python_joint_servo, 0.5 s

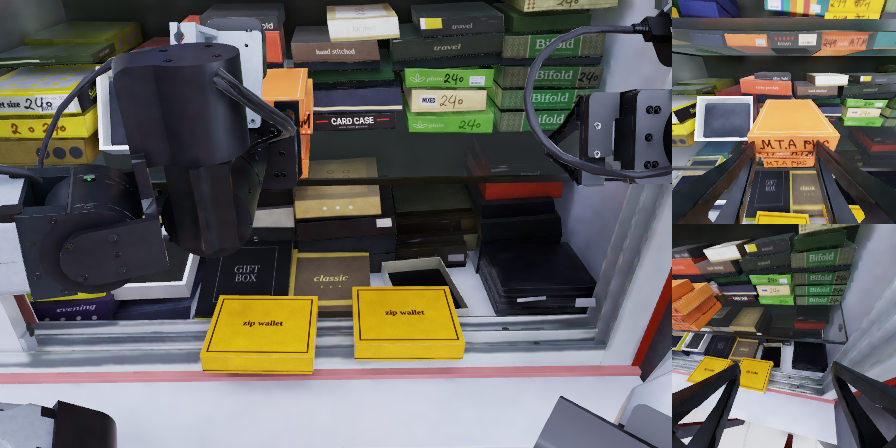R joints -39 38 65 -66 -48 -27, 196 -231 320, 87 25 -43, 24 -97 -8, 98. L joints -66 45 38 8 -69 0, 233 95 330, 100 6 0, 6 -100 1, 62. Camera -228 -9 495, 85 3 -52, 4 -100 -1
right.servo_j([-0.686, 0.671, 1.127, -1.148, -0.834, -0.468])
right.gripper.move(0.098)
left.servo_j([-1.151, 0.790, 0.660, 0.139, -1.209, -0.002])
left.gripper.move(0.062)

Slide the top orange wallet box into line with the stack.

left.servo_j([-0.968, 0.867, 0.704, 0.192, -1.001, 0.010])
left.gripper.move(0.061)
